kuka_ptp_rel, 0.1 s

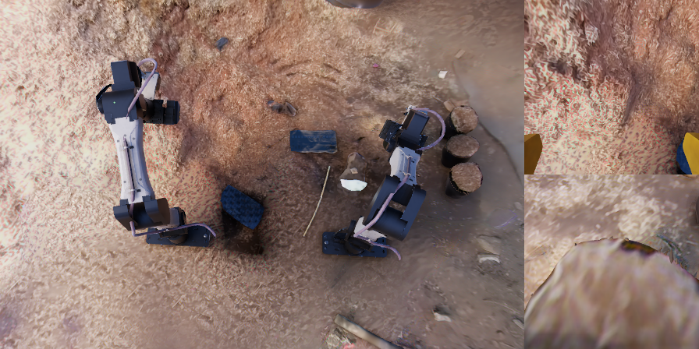R joints -22 81 46 -12 1 0, 351 -423 123, 63 -27 -73, -39 -92 0, 78. L joints 13 77 99 -85 7 13, 274 325 308, 46 -2 -89, -1 -100 1, 94. Camera -260 -5 1227, 37 2 -93, 6 -100 0

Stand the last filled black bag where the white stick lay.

R: PTP_REL {A1 -0.19, A2 -0.28, A3 -0.23, A4 -0.10, A5 -0.12, A6 -0.14}
R: GRIP(71.0)
